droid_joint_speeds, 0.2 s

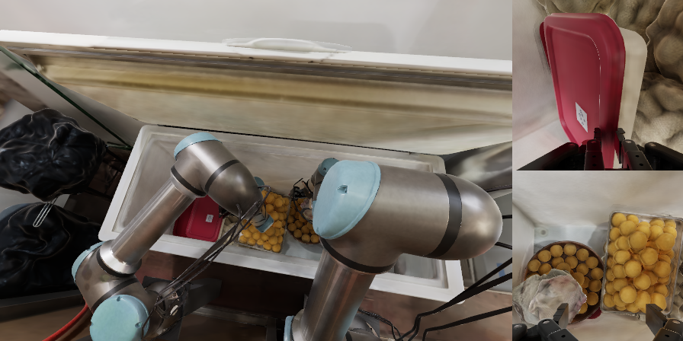R joints 87 -50 125 -159 -82 -3, 452 -151 470, -10 15 -98, 3 99 15, 87. L joints 51 -17 103 -132 -78 -231, 374 241 271, -40 58 -71, -2 -78 -63, 19. Camera 182 -47 1456, 36 12 -92, 15 -99 -7

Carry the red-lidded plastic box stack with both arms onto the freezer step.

[0.00, 0.00, 0.00, 0.00, 0.00, 0.00, 0.00, -0.05, 0.00, -0.05, 0.03, -0.06, -0.01, 1.00]
